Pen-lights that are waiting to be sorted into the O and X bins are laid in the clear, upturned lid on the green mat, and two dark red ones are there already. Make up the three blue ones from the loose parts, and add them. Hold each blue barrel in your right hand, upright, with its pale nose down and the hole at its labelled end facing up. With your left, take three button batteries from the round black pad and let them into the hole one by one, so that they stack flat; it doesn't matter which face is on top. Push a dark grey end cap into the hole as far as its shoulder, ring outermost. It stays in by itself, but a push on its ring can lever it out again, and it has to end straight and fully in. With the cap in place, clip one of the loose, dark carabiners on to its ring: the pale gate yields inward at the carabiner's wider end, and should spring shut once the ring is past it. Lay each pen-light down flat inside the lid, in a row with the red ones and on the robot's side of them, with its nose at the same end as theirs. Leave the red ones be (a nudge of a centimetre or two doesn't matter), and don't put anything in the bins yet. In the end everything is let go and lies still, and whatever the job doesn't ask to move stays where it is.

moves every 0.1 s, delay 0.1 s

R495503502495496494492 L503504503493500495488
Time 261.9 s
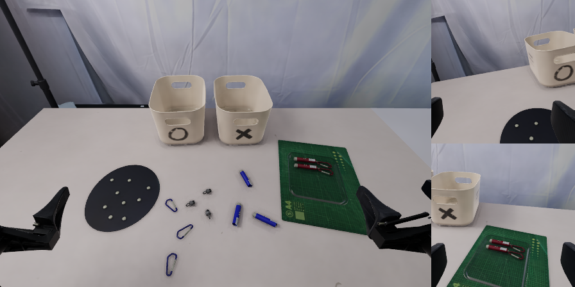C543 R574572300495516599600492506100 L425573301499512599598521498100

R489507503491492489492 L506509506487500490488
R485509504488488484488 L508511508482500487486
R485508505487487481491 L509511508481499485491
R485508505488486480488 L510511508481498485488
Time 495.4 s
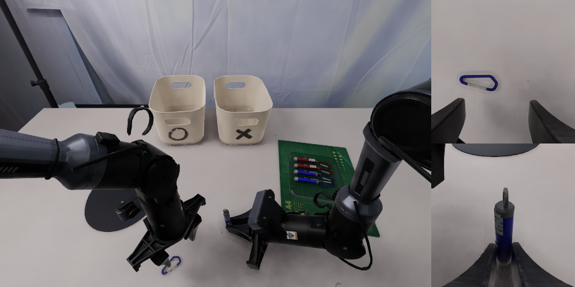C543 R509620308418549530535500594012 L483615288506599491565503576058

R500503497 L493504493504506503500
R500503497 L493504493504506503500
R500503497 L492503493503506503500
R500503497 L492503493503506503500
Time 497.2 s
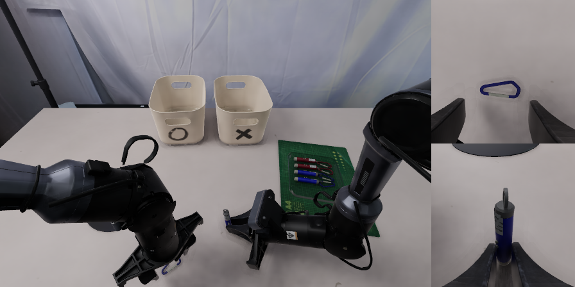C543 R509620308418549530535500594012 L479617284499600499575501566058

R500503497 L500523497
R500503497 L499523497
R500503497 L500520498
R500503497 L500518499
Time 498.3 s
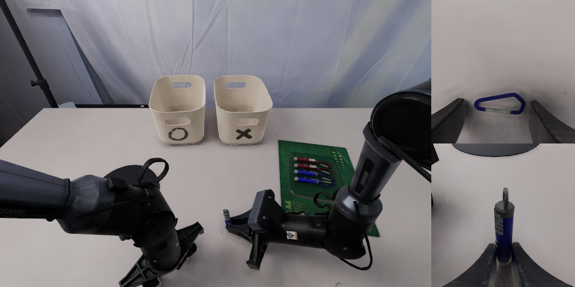C543 R509620308418549530535500594012 L479626283499600500576501565058

R500503497 L499507499499500501490
R500503497 L501507500499500500460
R500503497 L501506500499500500460
R500503497 L503492503499500500460
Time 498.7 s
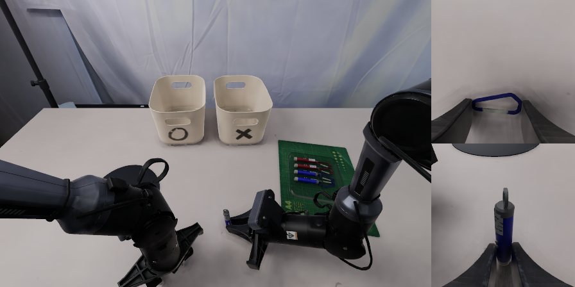C543 R509620308418549530535500594012 L479626283498600500576502565044

R500503497 L505478505499500500460
R500503497 L509473513498493499460
R500503497 L511473519497486498490
R500503497 L513478525496480497490
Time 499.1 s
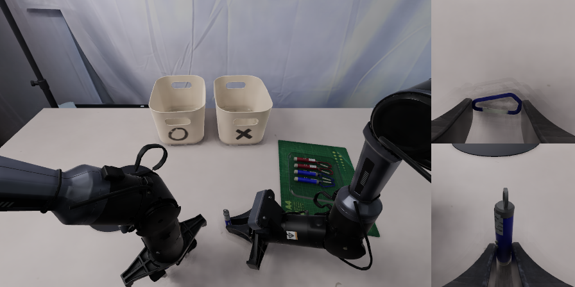C543 R509620308418549530535500594012 L481620286500600500574500568044

R500503497 L516481528495477496490
R500503497 L517483530493475495490
R500503497 L518485531492475495490
R500503497 L518485532491476495490
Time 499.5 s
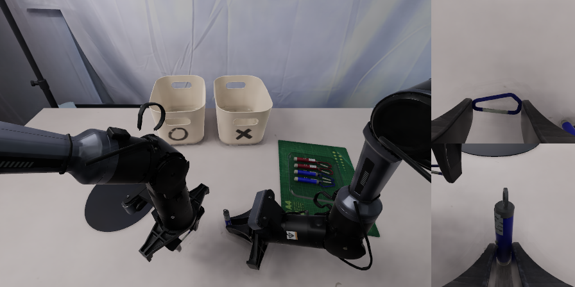C543 R509620308418549530535500594012 L487613296506600498555499583044

R500503497 L518485531492477495490
R500503497 L513489522493483496490
R500503497 L515492514493487497490
R500503497 L518495510493490497490
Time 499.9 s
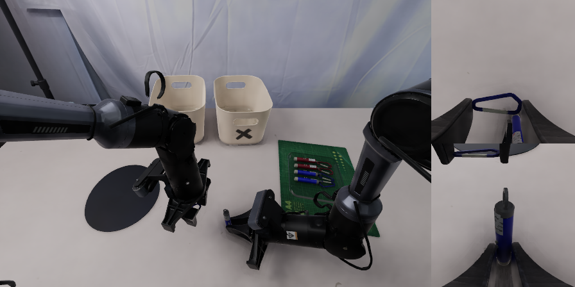C543 R509620308418549530535500594012 L493609307513599494535501594044

R500503497 L519495508494492497490
R500503497 L513497505495494498490
R500503497 L511499500496496499490
R500503497 L510501497497498500490
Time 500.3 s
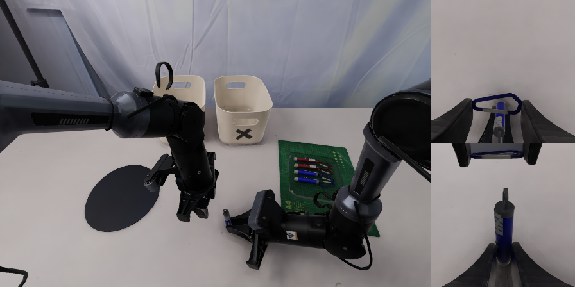C543 R509620308418549530535500594012 L499607310516598492528503596044

R500503497 L510502495497498500490
R500503497 L511501494
R500503497 L511501495
R500503497 L511501495
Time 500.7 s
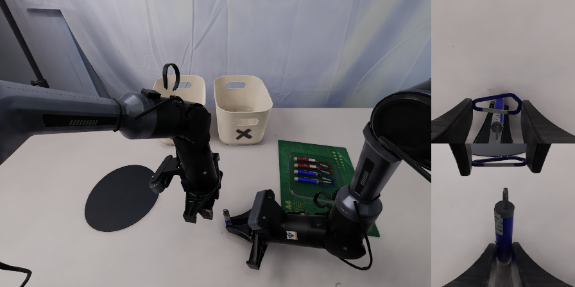C543 R509620308418549530535500594012 L501608309516598492526504596044

R500503497 L510501495
R500503497 L507501496
R500503497 L504501497
R500503497 L502501498
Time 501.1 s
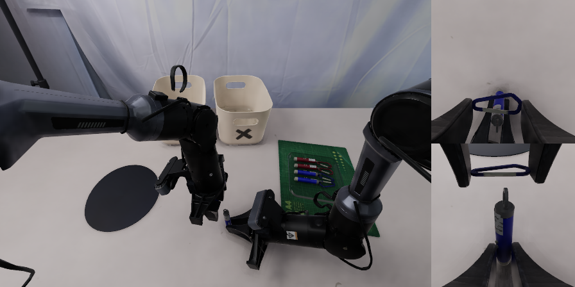C543 R509620308418549530535500594012 L504608308516598491526504596044

R500503497 L502500498
R500503497 L502500498
R500503497 L502500498
R500503497 L502500498
R500503497 L501500498
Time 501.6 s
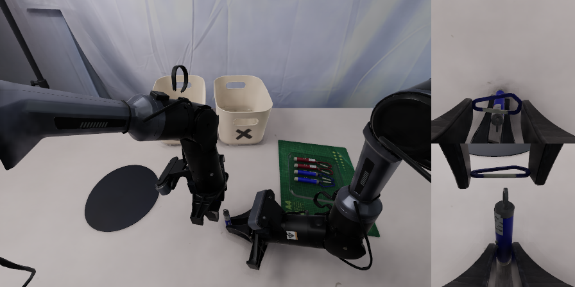C543 R509620308418549530535500594012 L504608308516598491526505596044

R500503497
R500503497
R500503497
R500503497
R500503497 L503502499
R500503497 L505504498
R500503497 L506504497
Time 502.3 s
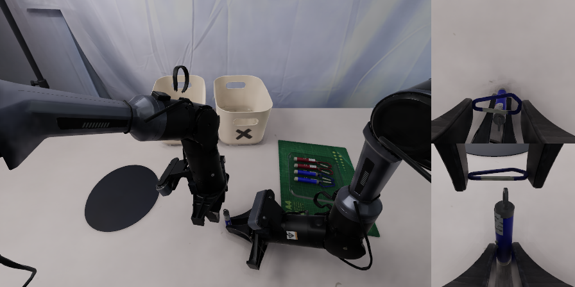C543 R509620308418549530535500594012 L505608307516598489526506596044

R500503497 L507502498
R500503497 L508500499
R500503497 L509499500
R500503497 L509498499
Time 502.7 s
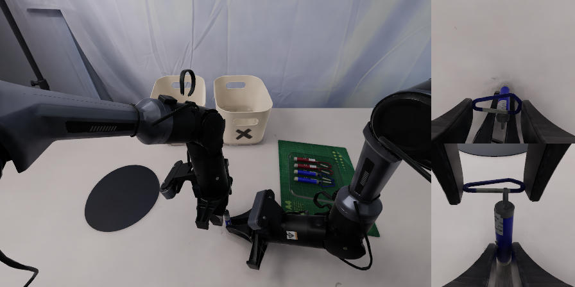C543 R509620308418549530535500594012 L507609306516598489526507596044

R500503497 L506499500
R500503497 L504499500
R500503497 L503498501
R500503497 L503498501
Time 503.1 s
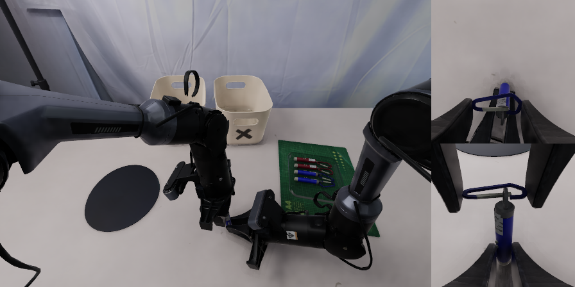C543 R509620308418549530535500594012 L508609306515598489525507596044

R500503497 L503498501
R500503497 L502498501
R500503497 L502498501
R500503497 L502499501
R500503497 L502499501
R500503497 L501499502
R500503497
R500503497
R500503497 L501498500
R500503497 L502497499
R500503497 L501497497
R500503497 L501497495
R500503497 L500497494
R500503497 L498498493
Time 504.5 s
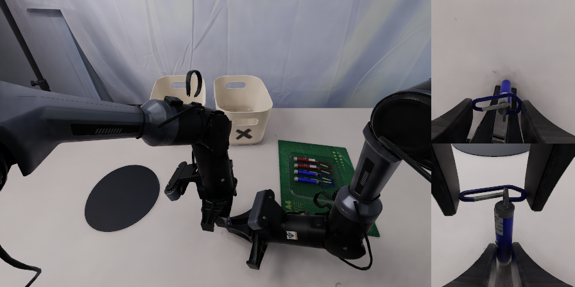C543 R509620308418549530535500594012 L509609305515598489526507596044

R500503497 L497499494
R500503497 L497500496
R500503497 L497502498
R500503497 L497502498
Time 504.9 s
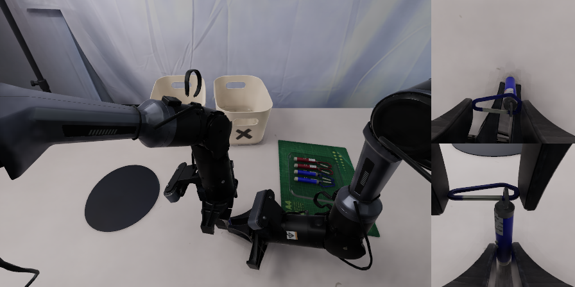C543 R509620308418549530535500594012 L509608304516598489527506596044

R500503497 L497502498
R500503497 L497502498
R500503497 L497501499
R500503497 L497501499
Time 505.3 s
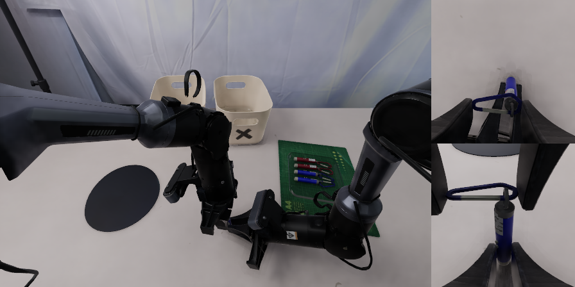C543 R509620308418549530535500594012 L509608303516598490526506596044

R500503497 L498501500
R500503497
R500503497
R500503497
R500503497 L500505499
R500503497 L500510499
R500503497 L500514498
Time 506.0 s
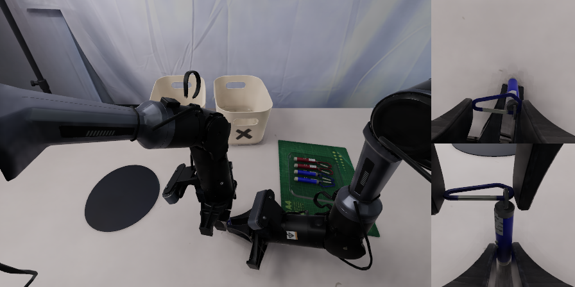C543 R509620308418549530535500594012 L508608303516598489526506596044

R500503497 L499517497
R500503497 L499520496
R500503497 L498523496
R500503497 L498525495
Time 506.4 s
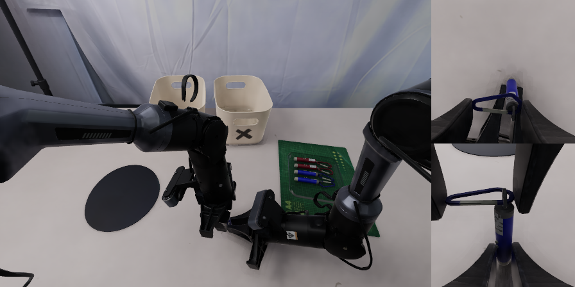C543 R509620308418549531535500594012 L508609303518598491525504597044

R500503497 L498524495499502503490
R500503497 L498527495498502503490
R500503497 L497530494498502503490
R500503497 L497532493498502503490
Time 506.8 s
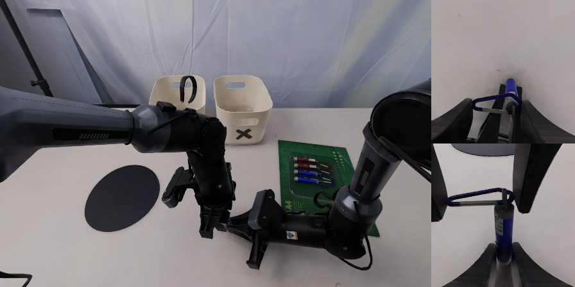C543 R509620308418549531535500594012 L508609303519598492525503597044

R500503497 L497534492498502504490
R499503497 L497534492497502504490
R499503496 L497533492497502504490
R499503496 L497532492497502504490
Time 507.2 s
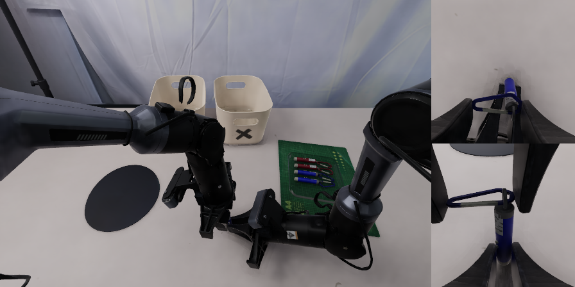C543 R509620308418549531536501593012 L509609304520598493525502597044

R499503496501498498490 L497532492497502504490
R499503496501497498490 L497532492497502505490
R499503496501497498490 L497532492497502505490
R499503496501497498490 L496532491496502505490
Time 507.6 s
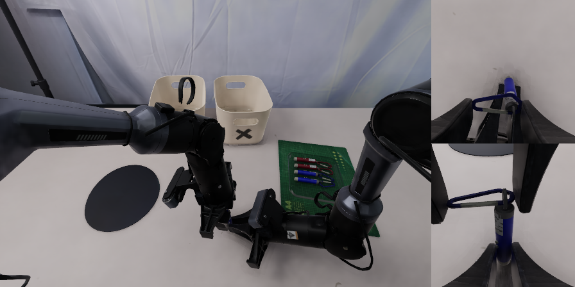C543 R510620308418549531537501593012 L509609304521598494525501597044

R499503496501497498490 L495532491496502505490
R499503496501497498490 L496526493496502505515
R498503496501497498490 L497519494496502505515
R498503496501497498490 L497515495496502505512
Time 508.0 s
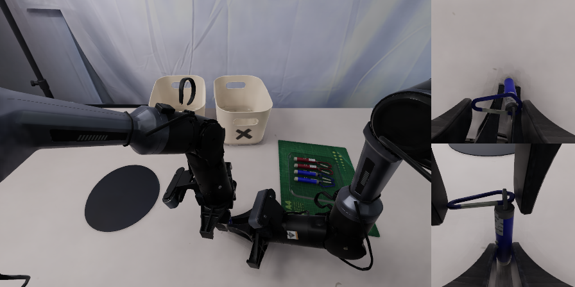C543 R510620308418549531536501593012 L509612304519598492525503597051

R499503496 L500498499498501503500
R499503496 L502489502
R499503496 L502486503
R499503496 L496480504
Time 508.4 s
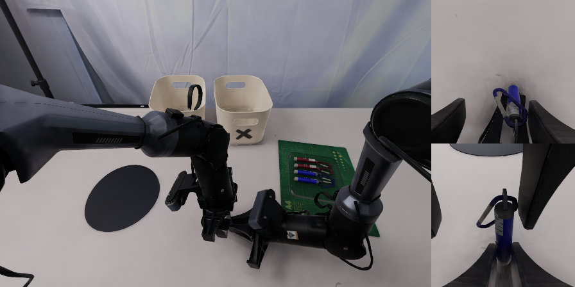C543 R509620308418548531536500593012 L509613303517598490525506597057

R499503496 L490474505
R499503496 L477477509501501501500
R499503496 L465483514503499501500
R499503496 L463490514503500501500
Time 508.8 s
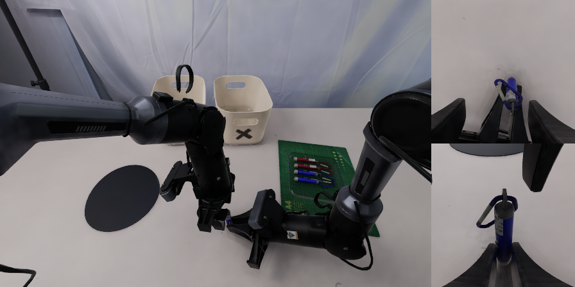C543 R509620308418548531536500593012 L506605305518598490523505597057

R499503496 L459496507
R499503496 L458498502502501502500
R499503496 L458499500502501502500
R499503496 L458500498503501501500
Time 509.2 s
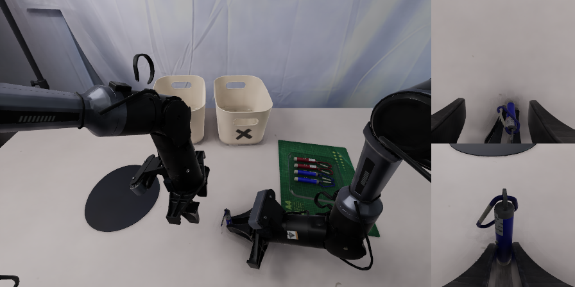C543 R509620308418548531536500593012 L493603306517598491521505598057

R499503496 L457500497503501501500
R499503496 L457500497503501501500
R499488497 L471500499
R500473499 L486500501502502501500
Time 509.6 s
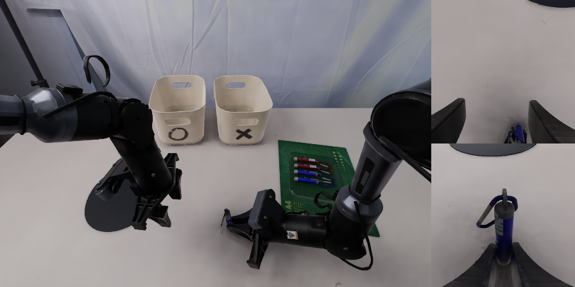C543 R510620308419549531536499593012 L479603305517598493519504598057

R499473499 L495500502502502501500
R503469503498504501490 L498501502
R508466507498510502490 L498501502
R514468511497516501490 L498501501
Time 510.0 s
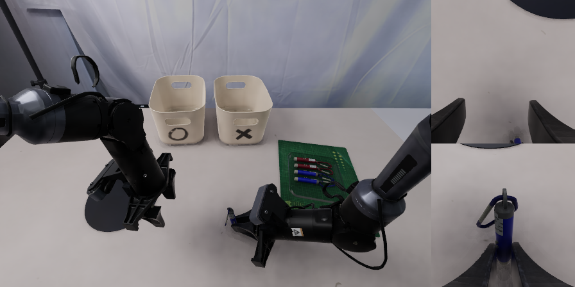C543 R513617307424557530538501593012 L477603305517598494519503598057

R519473512495520501490 L498501501
R521476514495523501490
R521477514495524502490
R519477513495523504490
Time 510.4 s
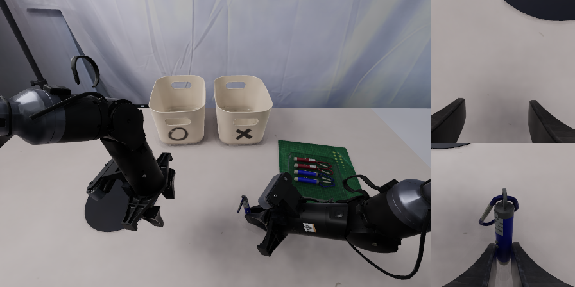C543 R522612311436564542559505581012 L477603305516599494520502598057

R518477513495523505490
R517477513495523507490
R516477512495523507490
R515478513496522508490
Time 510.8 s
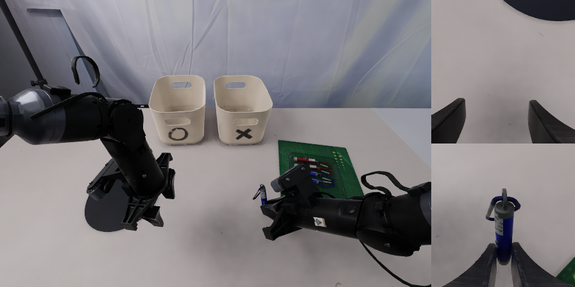C543 R531610314451570552579511560012 L477603305516599495521502598057

R514478514496522508490
R512477516497522509490
R512477517497523510490
R512478517497523510490
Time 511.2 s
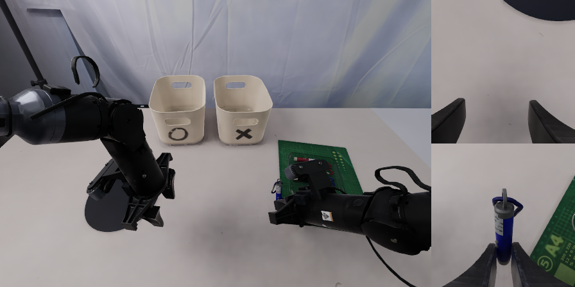C543 R539609315464575556592518535012 L477603305516599495521502598057

R512478517497523510490
R512479518497523510490
R512480518497523510490
R512481518497523510490
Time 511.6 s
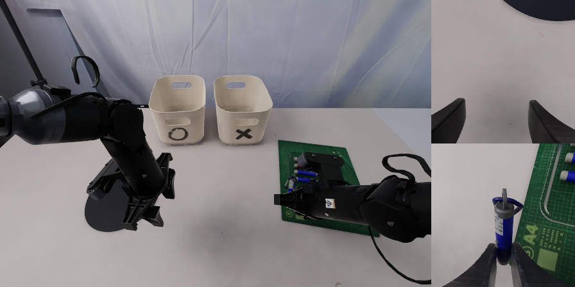C543 R545608317475580555597525507012 L477603305516599495521502598057

R513481518497523509490
R513482518498523508490
R513483518498523508490
R513485518497522508490
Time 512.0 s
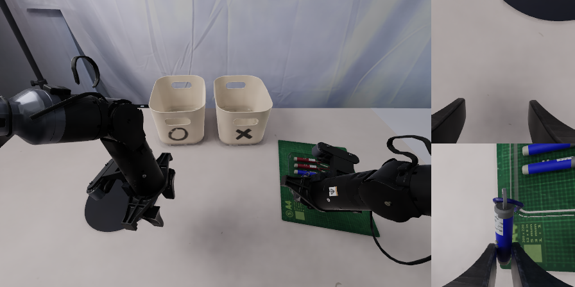C543 R551607319485585551592530477012 L477603305516599495521502598057

R512487518496521508490
R512489517496522508490
R512490517496522508490
R513491517496523508490
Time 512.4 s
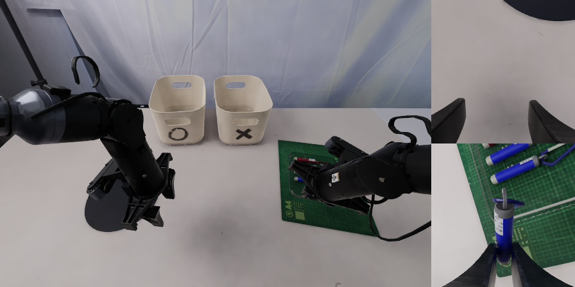C543 R557607321493589544582531451012 L477603305516599495521502598057

R513491517496523508490
R513491517496523507490
R513492517495523507490
R513492517495523507490
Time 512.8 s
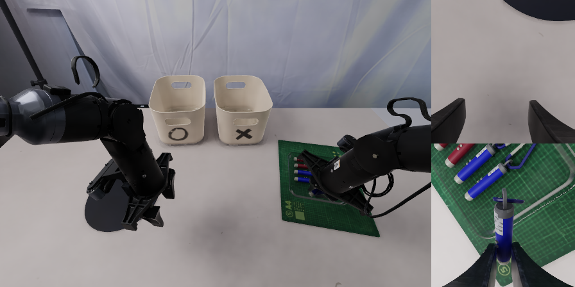C543 R562608323498594534564527428012 L477603305516599495521502598057

R514492517496523507490
R514493517496523507490
R515493517496523507490
R515493517496523507490
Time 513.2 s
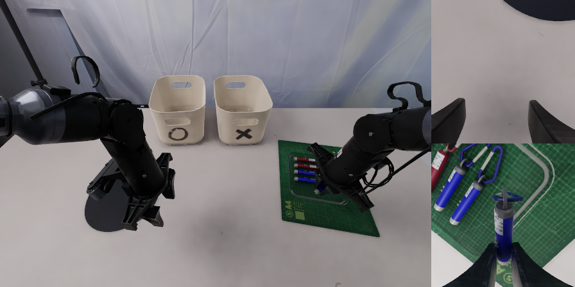C543 R567609324499598522541520411012 L477603305516599495521502598057

R515493517496523507490
R515493517496523507490
R516494517496523507490
R515494516496522507490
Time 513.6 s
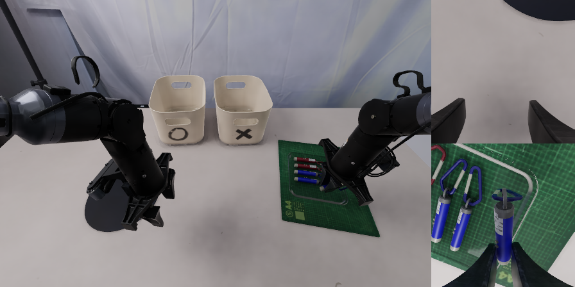C543 R571610326496599511516512402012 L477603305516599495521502598057

R513494515497519506490
R512493514499516504490
R509492513501510502490
R509492514502510502490
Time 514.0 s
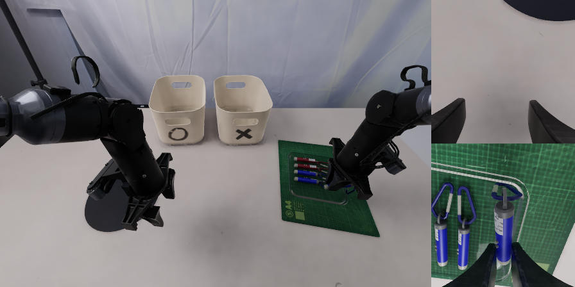C543 R574610328491600503496503400012 L477603305516599495521502598057

R509493514501510502490
R511493514501512502490
R511493514500512502490
R509493513502509501490
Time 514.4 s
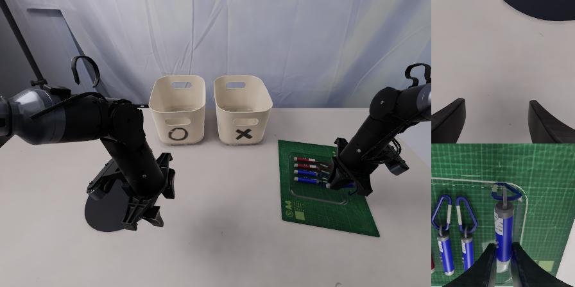C543 R576611328487599499486497401012 L477603305516599495521502598057

R506492512504505500490
R505492511505503499490
R504492511505502498490
R505492511506502498490
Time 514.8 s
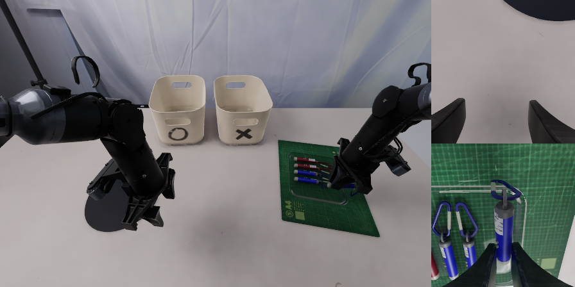C543 R577611329485599497481494402012 L477603305516599495521502598057

R505492512506502498490
R504493511505501498490
R503493509505501498490
R502495506504500499490
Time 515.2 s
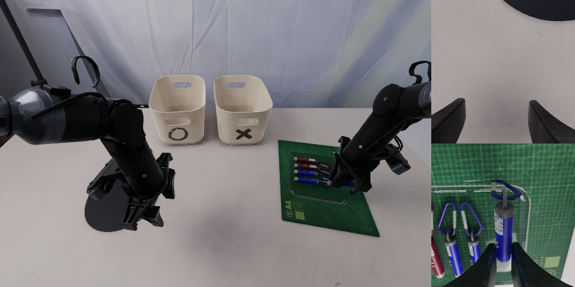C543 R577610330486599499480496402012 L477603305516599495521502598057

R502497503
hold
hold
hold
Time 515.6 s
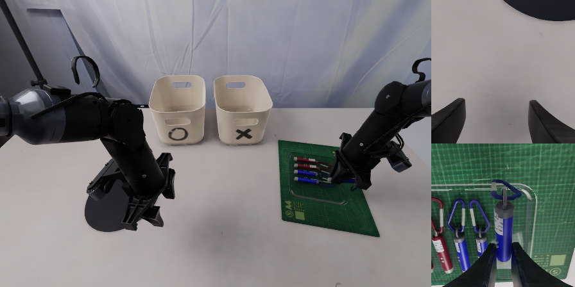C543 R578609332486599502479499402012 L477603305516599495521502598057

R501508499500500501490
R501516499500500502490
R492517500500500504490
R482517500499499506490
R474515502499500507490
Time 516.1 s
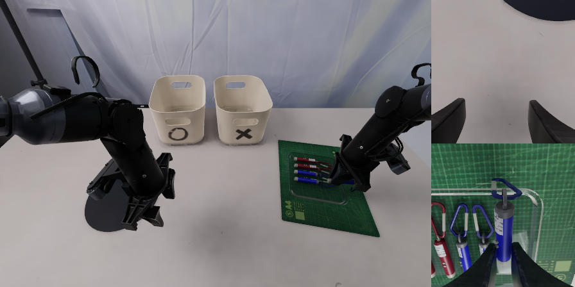C543 R578611332485599504479501402012 L477603305516599495521502598057

R470514502499499507490
R468515502499499506490
R469517502499499504490
R472516501499500503490
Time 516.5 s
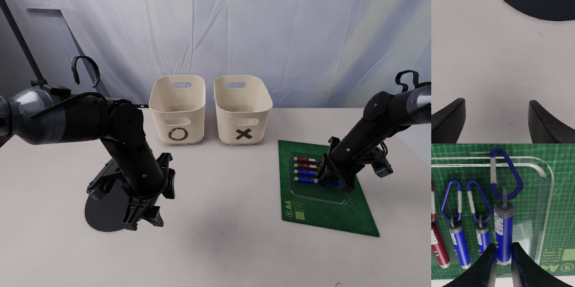C543 R570614334480598505479501402012 L477603305516599495521502598057

R475515500498500503490
R476514500498501503490
R477514500498501503490
R483511499498501502490
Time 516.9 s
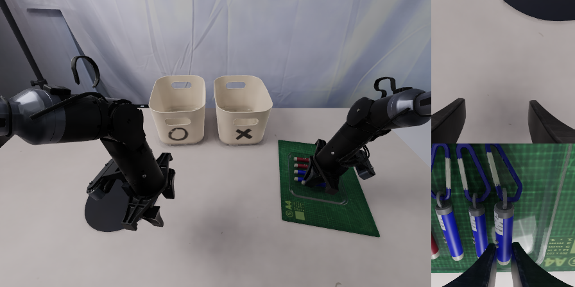C543 R564618336478597506480501402012 L477603305516599495521502598057

R489508497498501502490
R493506496497501501514
R495505496497501501507
R495505496
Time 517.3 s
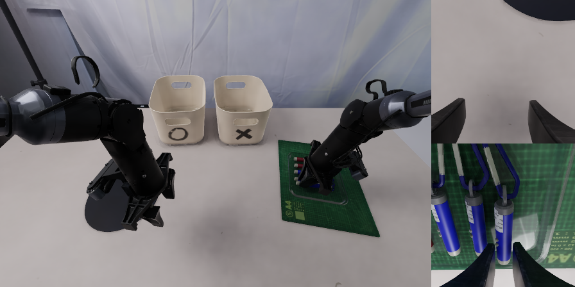C543 R561619336477597506480502402018 L477603305516599495521502598057

R495505497
R496504498
R497503498
R498501499
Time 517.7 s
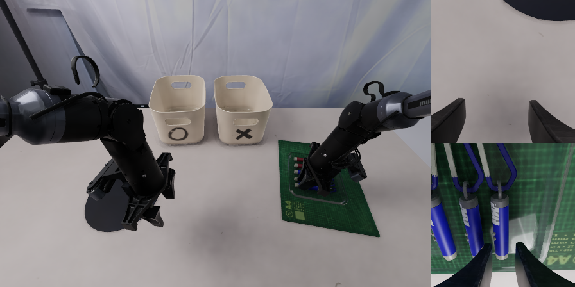C543 R561620336477597505479500402019 L477603305516599495521502598057

hold
hold
R500487499
R501473499
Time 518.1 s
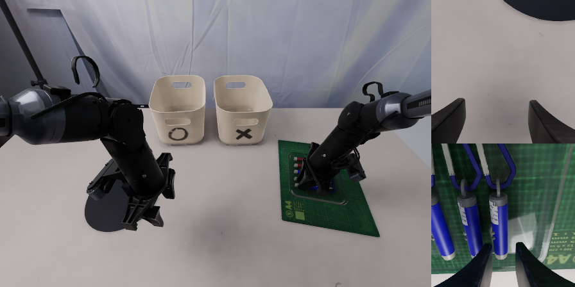C543 R560620336477597504479499402019 L477603305516599495521502598057

R513465496501493498508
R526464492502486496508
R538470488502482494516
R544476486502480493512
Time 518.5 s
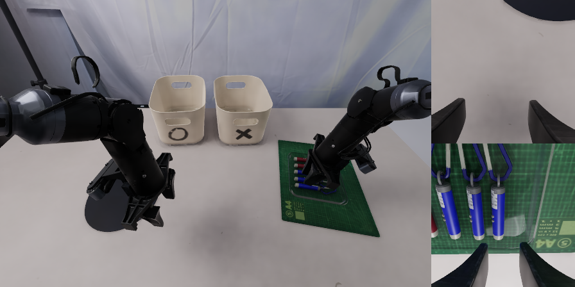C543 R563611334477597503485500401030 L477603305516599495521502598057

R539481488502482493506
R539481488502482493500
R539481488501482493500
R538481489501483494500
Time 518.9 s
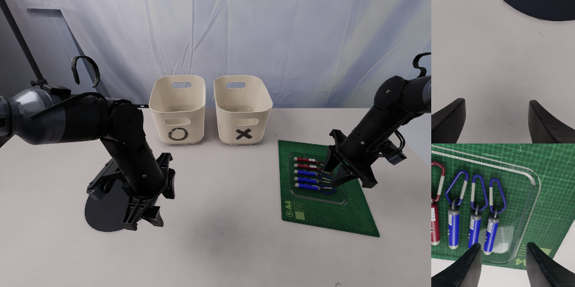C543 R575606330482598501504501400038 L477603305516599495521502598057

R527486492501488495500
R523488493501490496500
R521488493500490496500
R522488493500491496500
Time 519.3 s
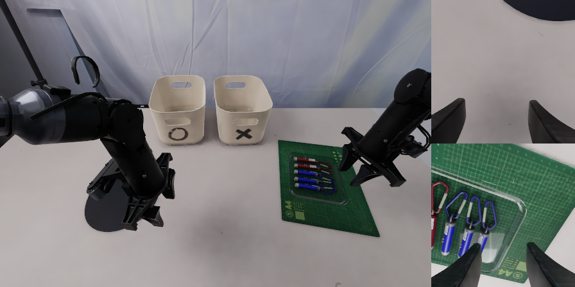C543 R583602328486599499517501401038 L477603305516599495521502598057

R520489494500492496500
R518490495500493497500
R516491495500494497500
R515491496501494497500
